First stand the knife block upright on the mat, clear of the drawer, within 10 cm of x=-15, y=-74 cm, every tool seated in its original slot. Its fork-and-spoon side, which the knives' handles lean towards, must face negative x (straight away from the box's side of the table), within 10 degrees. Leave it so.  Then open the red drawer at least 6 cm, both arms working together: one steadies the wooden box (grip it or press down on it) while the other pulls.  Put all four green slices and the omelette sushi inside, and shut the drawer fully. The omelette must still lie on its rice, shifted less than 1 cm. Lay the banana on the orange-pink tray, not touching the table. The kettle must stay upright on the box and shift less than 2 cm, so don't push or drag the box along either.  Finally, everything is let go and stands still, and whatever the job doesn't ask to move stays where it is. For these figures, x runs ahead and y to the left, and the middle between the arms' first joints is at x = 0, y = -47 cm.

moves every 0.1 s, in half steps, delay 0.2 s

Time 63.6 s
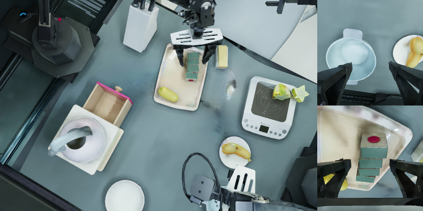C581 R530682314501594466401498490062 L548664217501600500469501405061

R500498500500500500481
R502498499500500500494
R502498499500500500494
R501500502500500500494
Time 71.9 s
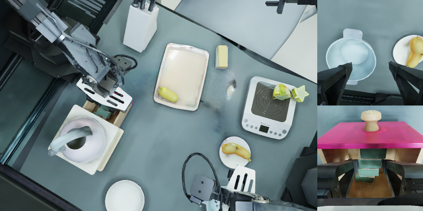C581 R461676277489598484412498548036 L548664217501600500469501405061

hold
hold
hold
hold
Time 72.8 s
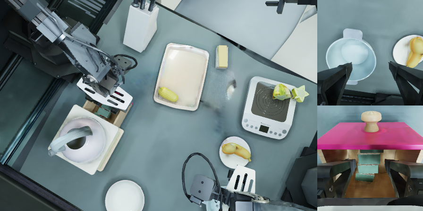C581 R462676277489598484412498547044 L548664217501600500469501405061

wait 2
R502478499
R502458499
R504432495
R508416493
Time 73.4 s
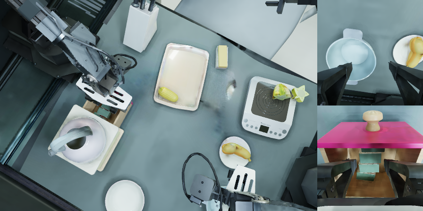C581 R461675277488598484412497547043 L548664217501600500469501405061

R533404493499498498517
R554400495501496497517
R592428497503490494510
R618460499506486494500
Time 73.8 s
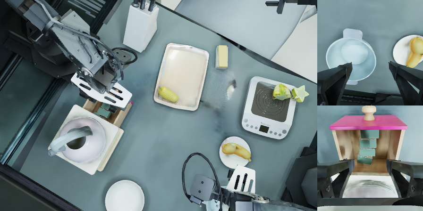C581 R465658276488598484412497547059 L548664217501600500469501405061

R632486503506486494500
R638494511506486494500
R637500521506486494500
R635504526507488496500
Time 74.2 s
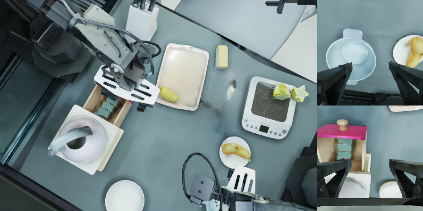C581 R484654276492599486408498540060 L548664217501600500469501405061

R632508537507488496500
R629510544507488496500
R625514553506488494500
R621518559506486494500
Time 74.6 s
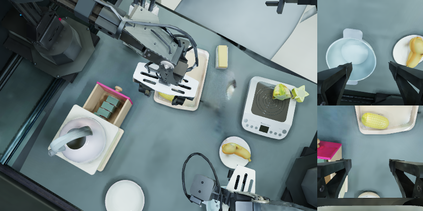C581 R509656282494599489405498531060 L548664217501600500469501405061

R617522568507486496500
R614522575509488495500
R606526581509488495500
R600528587507488496500
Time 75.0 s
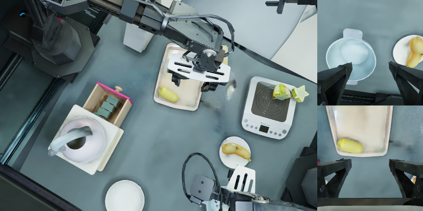C581 R527661291495600492403497524060 L548664217501600500469501405061

R593528595507486496500
R589530600507486496500
R579530598509488495500
R569530597507488496500
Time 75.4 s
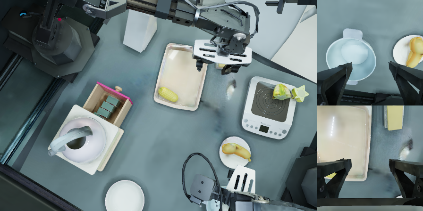C581 R544668306496600496401496515060 L548664217501600500469501405061

R550518575505492497500
R537510559504494495500
R523496533503498494500
R514488513503500494500
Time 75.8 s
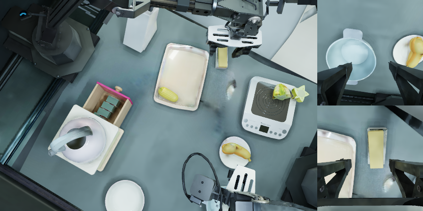C581 R554676321495600499400495508060 L548664217501600500469501405061

R511484503
R509484500
R509484500
R509484500
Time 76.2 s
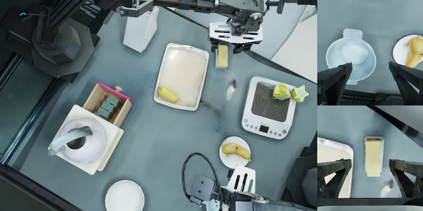C581 R555677324496600500400496507060 L548664217501600500469501405061

R506484499
R505488497
R504488498
R504490498
R501490497
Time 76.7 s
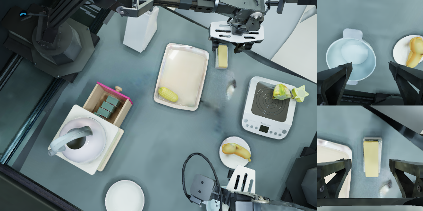C581 R556676324497600500400497507060 L548664217501600500469501405061

R500490500
R500492500
R500496500
hold
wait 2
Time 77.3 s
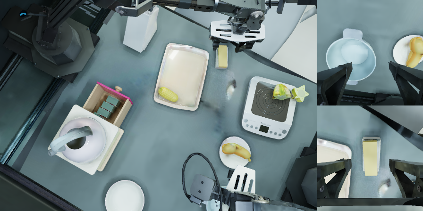C581 R556675324498600500400498507060 L548664217501600500469501405061

R500520496
R501540490499502503500
R498552492
R492564490
R492570493
R491570496499500507500
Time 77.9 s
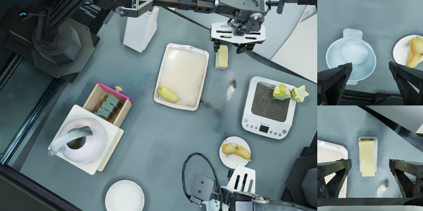C581 R557678323500600500400500508060 L548664217501600500469501405061

R489556497499500507500
R489542497499500507500
R489532497499500507500
R487532498499500507500
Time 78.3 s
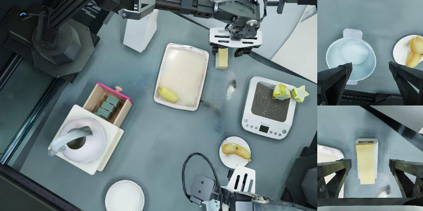C581 R558683323500600500400500508060 L548664217501600500469501405061

R487532498499500507500
R487530498499500507500
R491522496
R494514497
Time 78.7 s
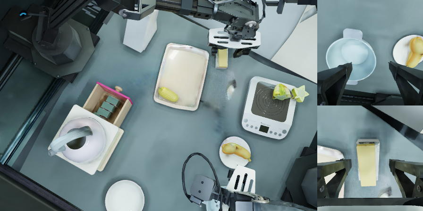C581 R557685323499600500400499508060 L548664217501600500469501405061

R496508497
hold
hold
hold
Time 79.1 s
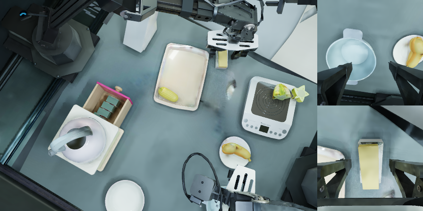C581 R556687323497600500400497508060 L548664217501600500469501405061

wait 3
R501500502500500500469
R501500502500500500469
R500498500500500500482
R502498499500500500494
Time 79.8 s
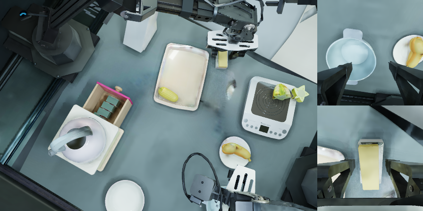C581 R556687323497600500400497508036 L548664217501600500469501405061

R502498499500500500494
R502500499500500500494
R501484502500500500504
R501468502
R504446500
R507428501
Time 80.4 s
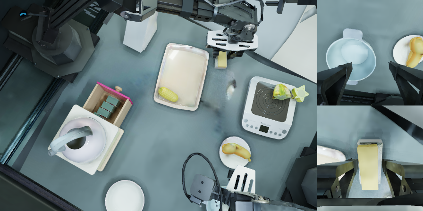C581 R555687323496600500400496508036 L548664217501600500469501405061

R509428500501500493500
R510428501500500491500
R509444500500500491500
R510456501501500493500
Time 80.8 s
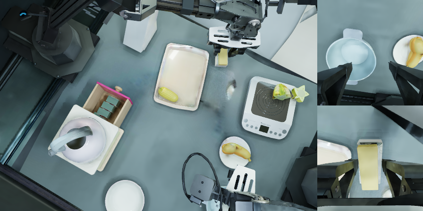C581 R555680323494600500401494508036 L548664217501600500469501405061

R511466499501500493500
R509468500501500493500
R509472500501500493500
R508472502501500493500
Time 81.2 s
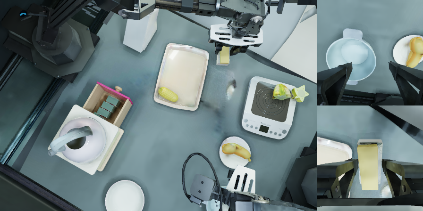C581 R555678323495600500400495508036 L548664217501600500469501405061

R509476500
R506484499
R503492501
R501496502
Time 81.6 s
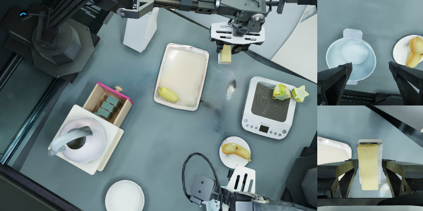C581 R556675323497600500400497508036 L548664217501600500469501405061

hold
hold
hold
hold
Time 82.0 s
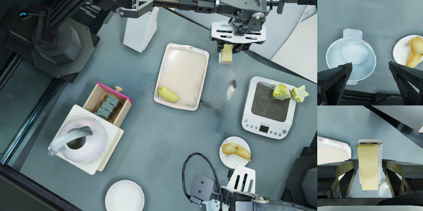C581 R556675323498600500400498508036 L548664217501600500469501405061

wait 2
R489490488
R477480478498502501500
R455468463499506503500
R437464452499508503500
R419458444499508503500
R407456442499510503500
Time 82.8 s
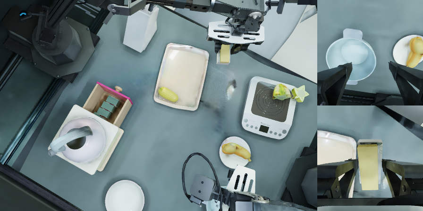C581 R551668318498600500401498511036 L548664217501600500469501405061

R395460446499510503500
R389468451500510504500
R385478453500510504500
R385486452501510506500
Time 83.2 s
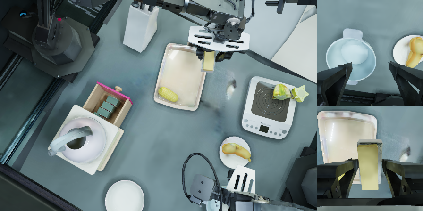C581 R536659310500600500401500517036 L548664217501600500469501405061

R383494448501510506500
R383500445503512505500
R386506442503514505500
R387510439501514506500
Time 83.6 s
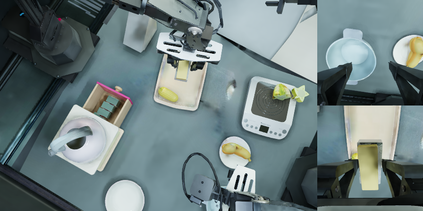C581 R517653301500600500403500523036 L548664217501600500469501405061

R388516441502514508500
R386518442504514507500
R383522448504516507500
R379524454504518507500
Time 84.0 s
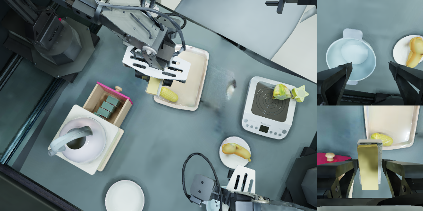C581 R498650290501600500405501531036 L548664217501600500469501405061

R379526466504516507500
R376530474506516506500
R393536483507514508500
R407544492507514508500
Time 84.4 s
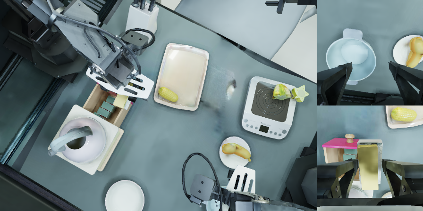C581 R475650281502600499409502542036 L548664217501600500469501405061

R443550497507508508500
R470554498507502508500
R487546501508500507500
R490538503508498507500
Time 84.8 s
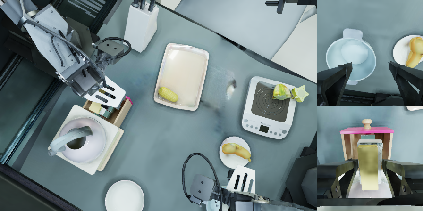C581 R464653279502600498412502548036 L548664217501600500469501405061

R491532505509500509500
R492530507509500509500
R492528507509500509500
R492530507509500509500
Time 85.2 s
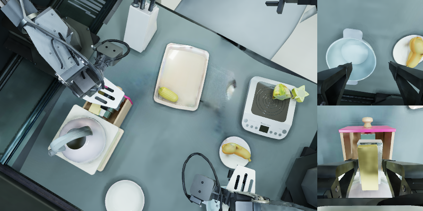C581 R464654278502600498412503547036 L548664217501600500469501405061

R494522506507500505500
R496512502
R498506501
hold
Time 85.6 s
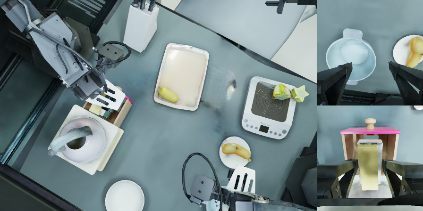C581 R463657279499600501412499547036 L548664217501600500469501405061

hold
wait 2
R500516500
R500530500
R500540500
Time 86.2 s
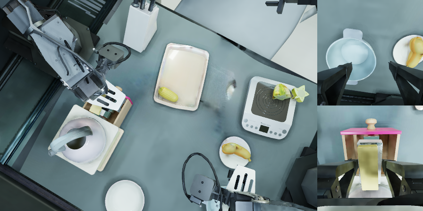C581 R463658279499600502412498547036 L548664217501600500469501405061

R500542500
R500530500
R500526500
R500526500
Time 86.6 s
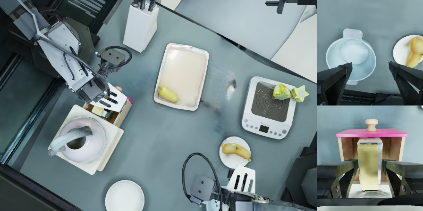C581 R463665279499600502412498547036 L548664217501600500469501405061

R500526500
R500520500
R500516500
R500516500
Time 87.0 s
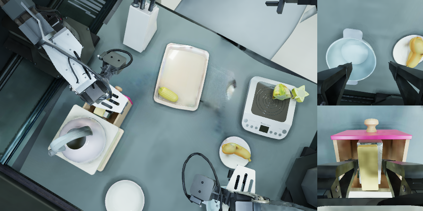C581 R463669279499600502412498547036 L548664217501600500469501405061

R498518501
R500518500
R500514500
R500508500
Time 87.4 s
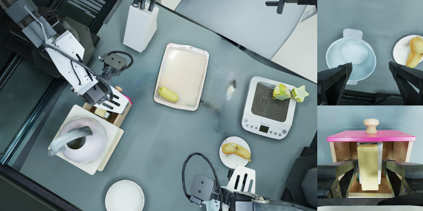C581 R463672279499600502412498547036 L548664217501600500469501405061

hold
hold
hold
R498502501500500500514
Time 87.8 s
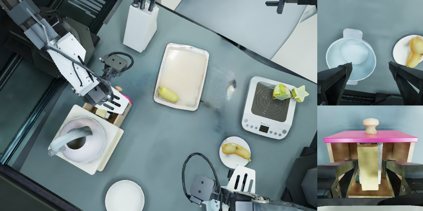C581 R463673279499600502412498547036 L548664217501600500469501405061

R500500500500500500510
R500500500500500500505
hold
hold
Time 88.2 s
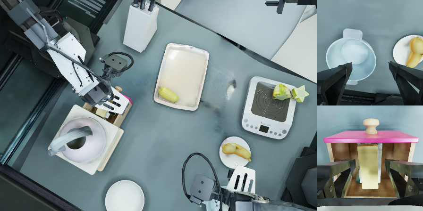C581 R463673279499600502412498547046 L548664217501600500469501405061

hold
R500482500
R500464500
R501438497
R505420493
R521426522486500503462
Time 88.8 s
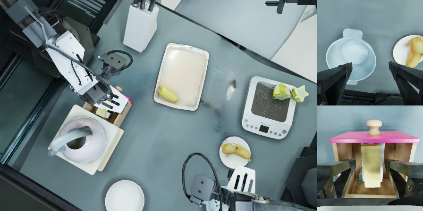C581 R462669280498600504412496547046 L548664217501600500469501405061

R538436552475500509462
R558460585467494514476
R564480600464492517500
R552520586467492516500
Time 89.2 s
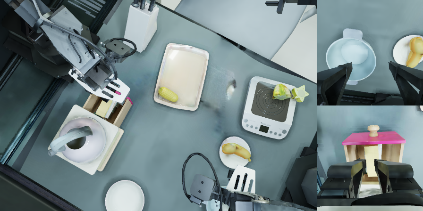C581 R467659287492599492413497550005 L548664217501600500469501405061

R540550569474492514500
R519576531484496509500
R507588508491496505500
R499574494
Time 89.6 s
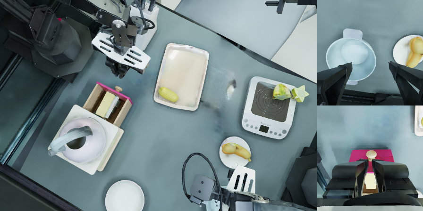C581 R474666300484595475412498548004 L548664217501600500469501405061

R498556492
R498530496
R499514498
R501504497
